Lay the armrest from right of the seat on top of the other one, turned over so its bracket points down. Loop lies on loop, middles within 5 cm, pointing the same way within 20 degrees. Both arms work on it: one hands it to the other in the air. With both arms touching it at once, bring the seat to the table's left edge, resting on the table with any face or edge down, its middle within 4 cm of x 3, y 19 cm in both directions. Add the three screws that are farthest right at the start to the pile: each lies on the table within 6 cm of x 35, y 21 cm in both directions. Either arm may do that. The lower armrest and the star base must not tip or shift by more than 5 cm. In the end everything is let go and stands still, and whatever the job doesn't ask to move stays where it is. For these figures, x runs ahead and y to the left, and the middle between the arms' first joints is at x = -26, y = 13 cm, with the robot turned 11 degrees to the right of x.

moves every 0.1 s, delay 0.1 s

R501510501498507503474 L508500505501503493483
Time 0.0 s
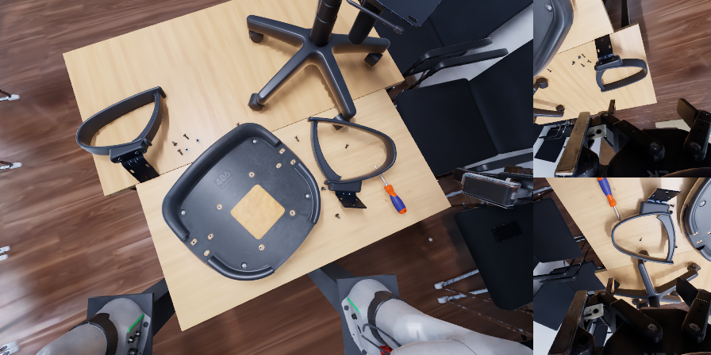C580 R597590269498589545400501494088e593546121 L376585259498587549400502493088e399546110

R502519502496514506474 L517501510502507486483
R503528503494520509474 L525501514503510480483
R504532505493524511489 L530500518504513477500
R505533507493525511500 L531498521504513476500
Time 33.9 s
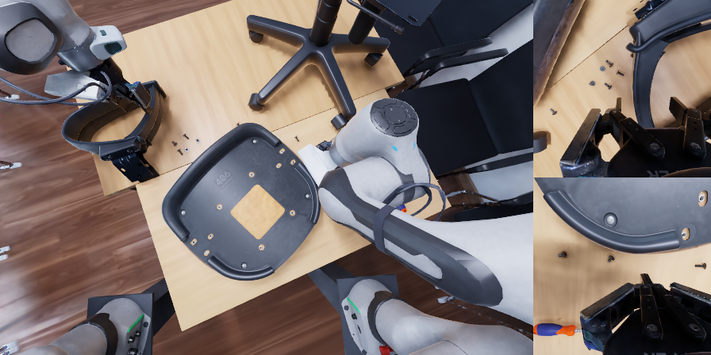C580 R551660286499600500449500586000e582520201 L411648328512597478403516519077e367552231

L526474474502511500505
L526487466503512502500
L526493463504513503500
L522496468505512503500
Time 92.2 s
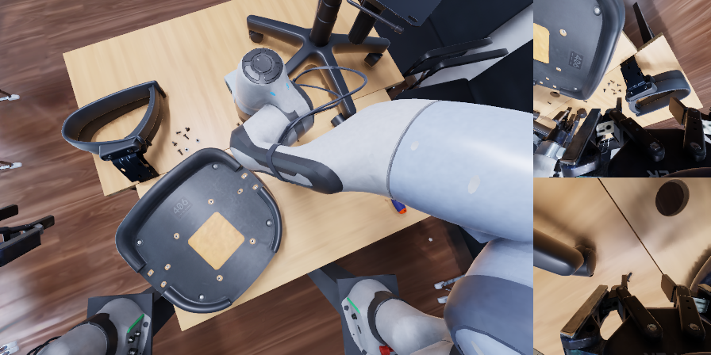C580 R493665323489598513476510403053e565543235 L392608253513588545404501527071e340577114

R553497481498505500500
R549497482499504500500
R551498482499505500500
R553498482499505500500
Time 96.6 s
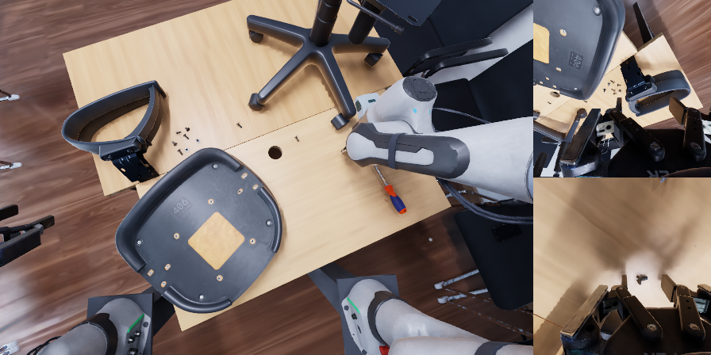C580 R580684312498600498448498414053e591536232 L392608253513588545404501527071e340577114

R507502497
R506502497
R505502497
R502501496
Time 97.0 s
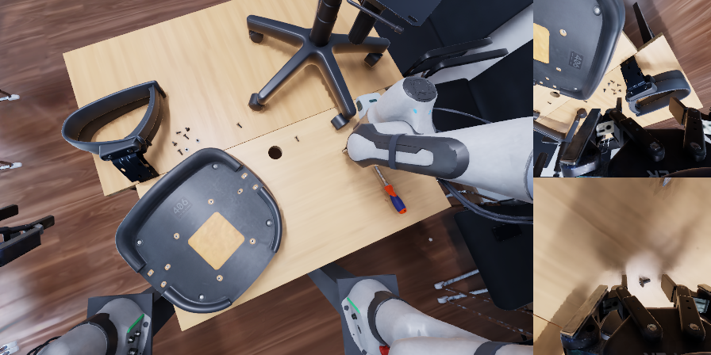C580 R582684313500600499447499415053e591536232 L392608253513588545404501527071e340577114

R500500496
R499499497
R500499498
R500498499
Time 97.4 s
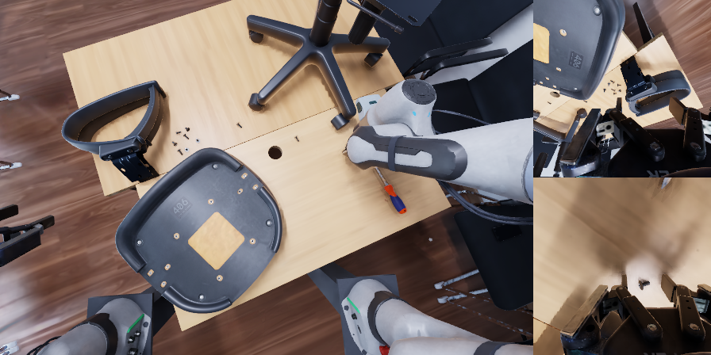C580 R582685312500600499447499415053e590536232 L392608253513588545404501527071e340577114

R500498499
R501498499
R501498499
R501498499
R501498499
R501498499
R500498499
R500498499
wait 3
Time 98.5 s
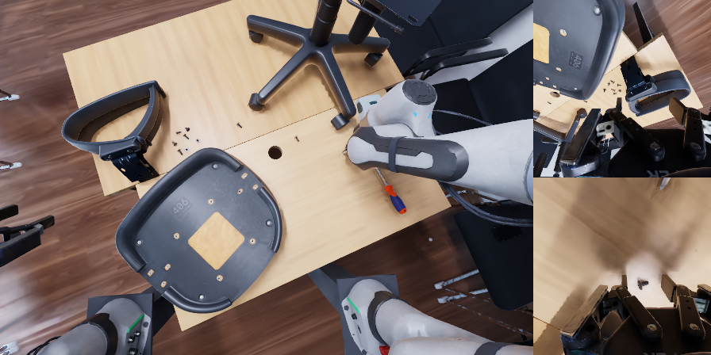C580 R582684312500600499447499415053e590535232 L392608253513588545404501527071e340577114

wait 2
R498501503
R496502504
R496502504
R496502504
R496502504
R496502504
R496502504500500500460
R497502505500500500460
R498502504500500500460
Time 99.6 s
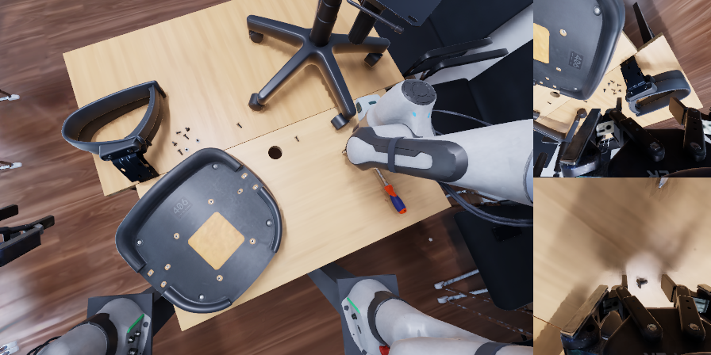C580 R581684312500600499447500415045e590535232 L392608253513588545404501527071e340577114

R500503503500500500463
R501503502500500500479
R501505499499500500487
R501507496499500500491
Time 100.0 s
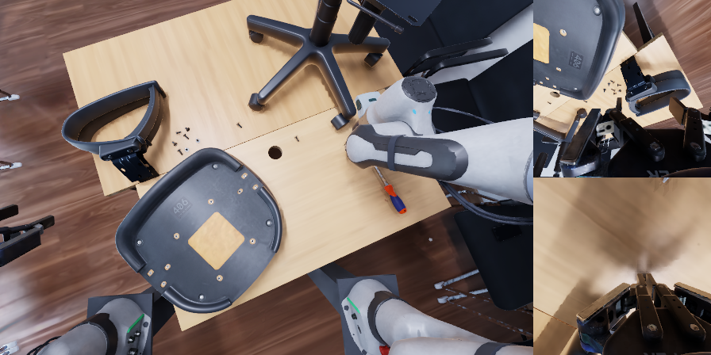C580 R581683314500600501447501415009e590535232 L392608253513588545404501527071e340577114

R501507495498500500492
R501507495498500500493
R501507495
R501507495
R501507495
R501507495
R501507495
R501507495
R501507495
R501507495
R501507495
R501507495
R501507495
R501507495
R501507495
R501507495
R501507495
R501507495
R501507495
R501499495
R501491495
R497479492
R493467489
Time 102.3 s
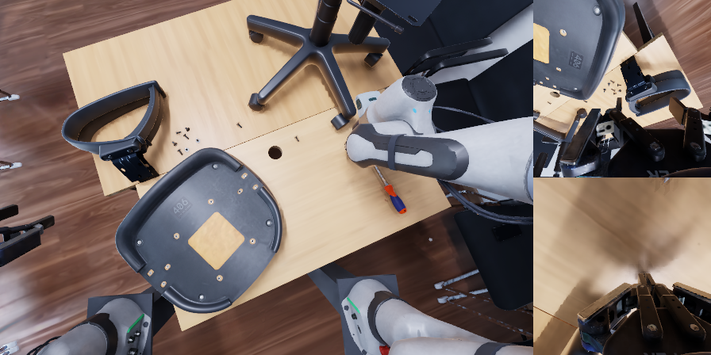C580 R581683314500600500447500415006e590535231 L392608253513588545404501527071e340577114

R484451485
R476437482
R466439483502498501495
R458447484503497501495
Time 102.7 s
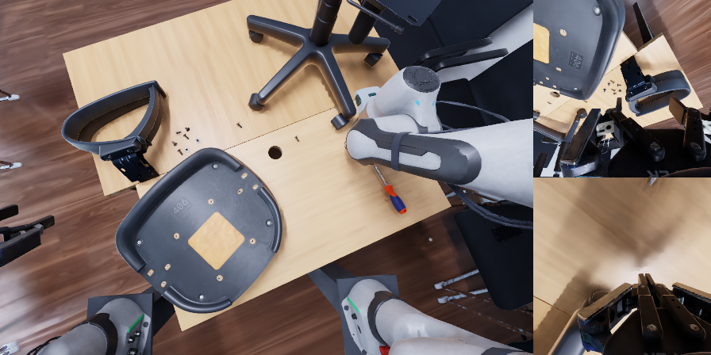C580 R577674312501600498448499415006e589532227 L392608253513588545404501527071e340577114

R459460486502497502495
R456475490502496503495
R455484495502495503495
R458489499502495503495
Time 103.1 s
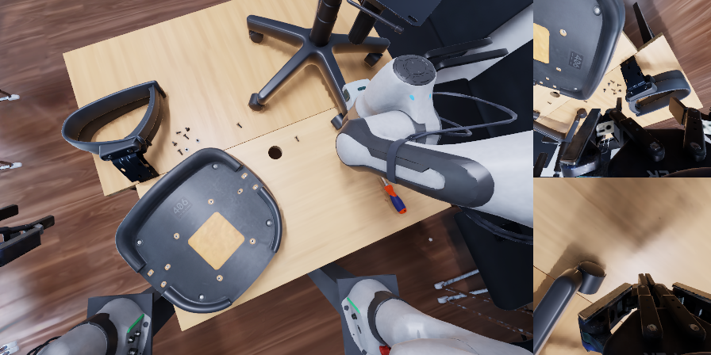C580 R565665310502600501452501412005e585527219 L392608253513588545404501527071e340577114

R455490503502495503495
R452490508502495503495
R455492511502495503495
R453493513502494503495
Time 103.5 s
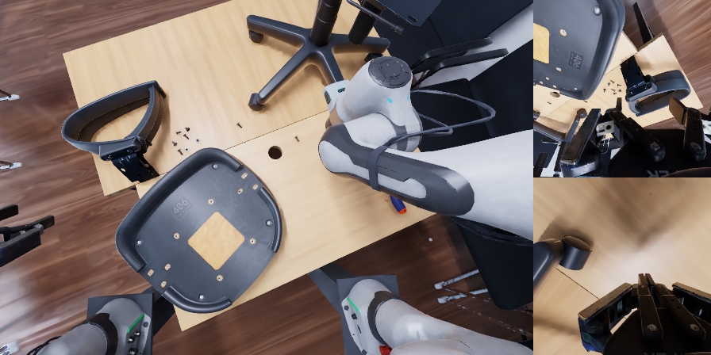C580 R553664309500600502457502410005e582527219 L392608253513588545404501527071e340577114

R452495513502494503495
R455495513502494502495
R454495513503494502495
R452494514503493502495
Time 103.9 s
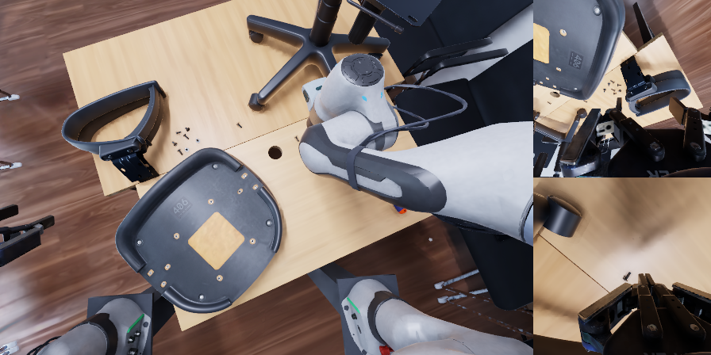C580 R539664311498600503463502407005e579529222 L392608253513588545404501527071e340577114

R455494513503494502495
R454493514503493502495
R453493514503493501495
R455493514502494501495
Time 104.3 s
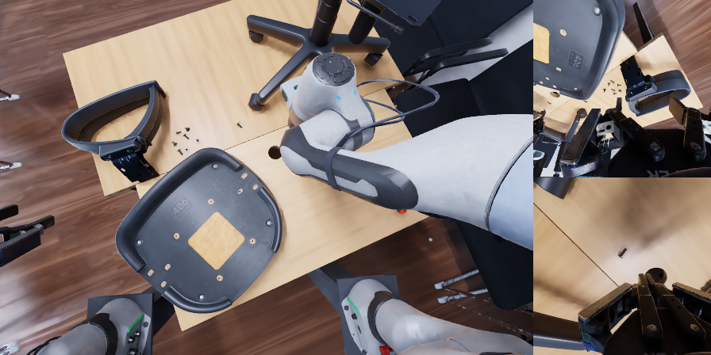C580 R526664314497600505469504405005e576532226 L392608253513588545404501527071e340577114

R453493514502494501495
R452493514502493502495
R455493513502494502495
R454493513502493501495
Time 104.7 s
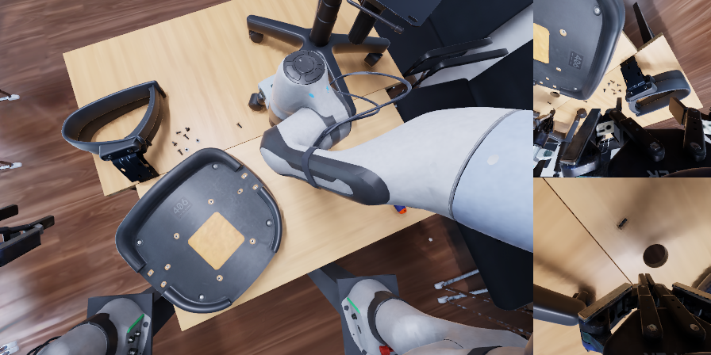C580 R513664316495600507476506403005e572535229 L392608253513588545404501527071e340577114

R452493513502493501495
R455492513502494501495
R452492513501494501495
R451492513502493501495
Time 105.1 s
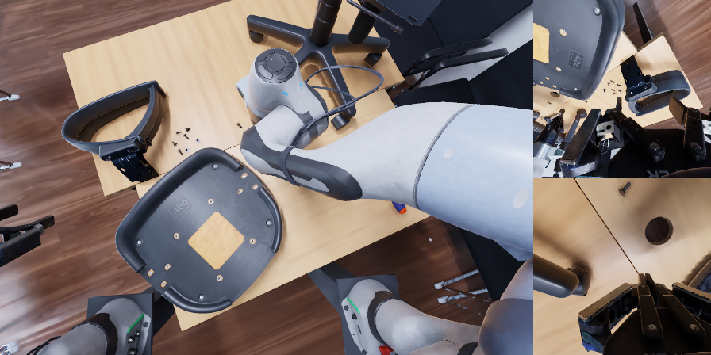C580 R501665318494599508482507402005e567540233 L392608253513588545404501527071e340577114

R454492513502494501495
R452493513502494502495
R450493513501494502495
R453493513501494502495
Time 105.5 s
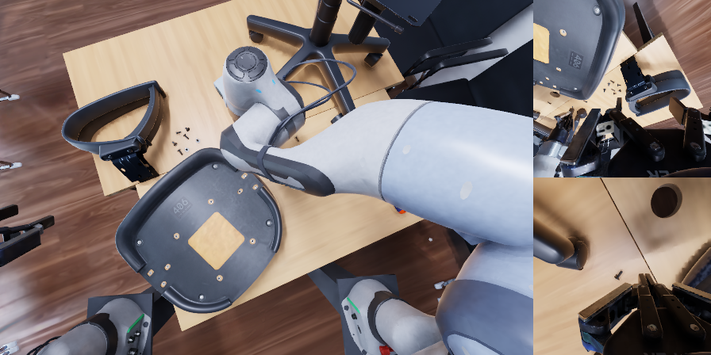C580 R488665320493599509488509401005e562545236 L392608253513588545404501527071e340577114

R451493513501494501495
R449493513502494501495
R452493512502494502495
R450493512502494502495
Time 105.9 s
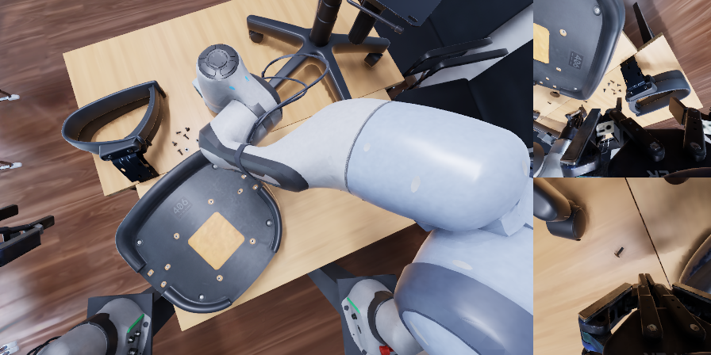C580 R475665322492599510494510401005e556551239 L392608253513588545404501527071e340577114

R450494512502494502495
R453493512501495501495
R450493512501495502495
R448493513502494502495
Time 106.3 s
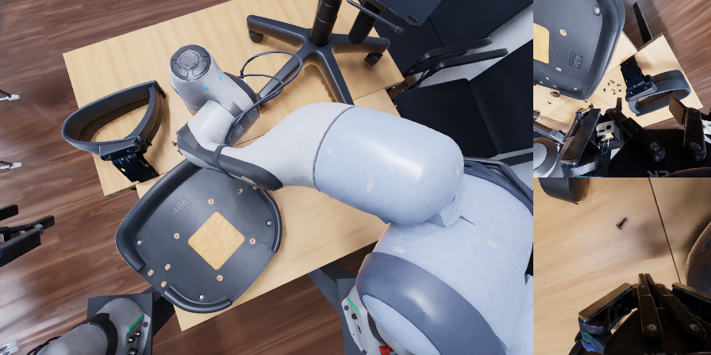C580 R462667323491599511499511401005e550559241 L392608253513588545404501527071e340577114

R451493513502494502495
R452502512502494502495
R454509512502494502495
R464508512501495502495
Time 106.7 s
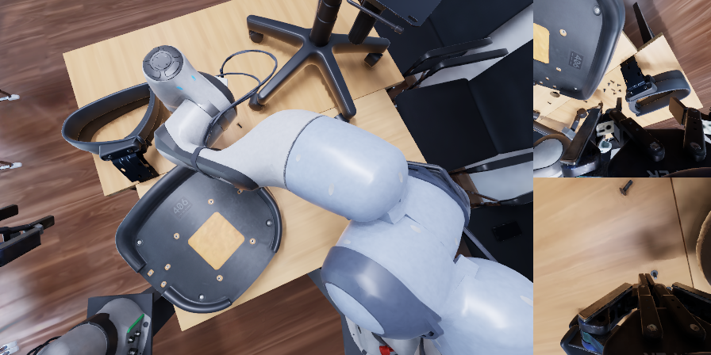C580 R449668324490599511502512401005e543569242 L392608253513588545404501527071e340577114

R475514512501495501495
R486514512501496501495
R492513511502496501495
R495508509502497501495
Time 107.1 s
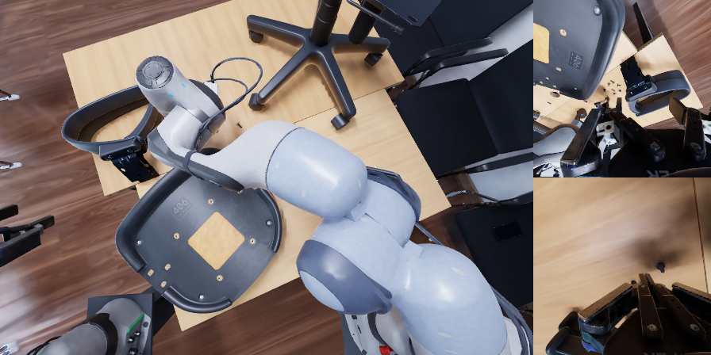C580 R443676325490599511503511401005e538580243 L392608253513588545404501527071e340577114

R494503508502497501496
R492499507502496502496
R492497507502496502496
R492494507503496502496
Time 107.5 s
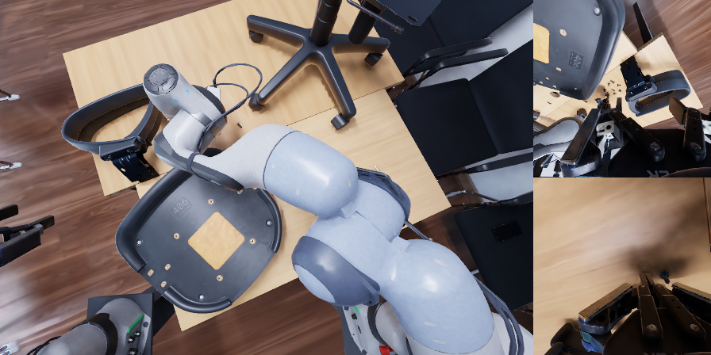C580 R444682326490599510503511401005e537584243 L392608253513588545404501527071e340577114

R492495507502497502496
R493498506502497502496
R493499506502497502496
R494501506502497502496
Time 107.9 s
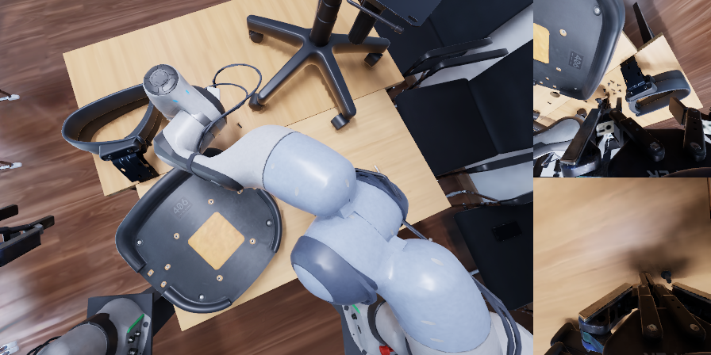C580 R443682326490599511503511401005e537585243 L392608253513588545404501527071e340577114

R494503505502497502496
R494503505502497502496
R494503504502497502496
R495503504502497501496
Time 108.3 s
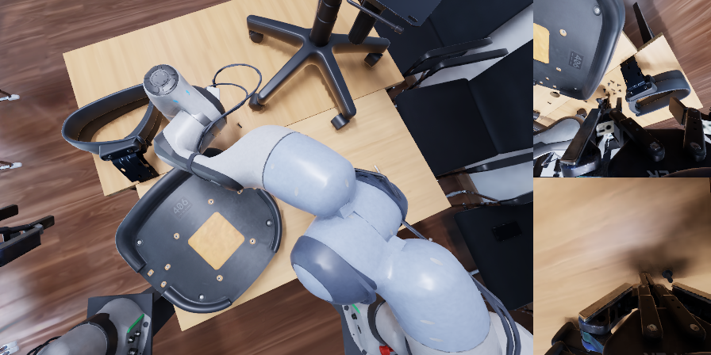C580 R443682326490599511503512401004e537585243 L392608253513588545404501527071e340577114

R495503504501497501496
R495503504501497501496
R496503504501497501496
R496503503501497501496
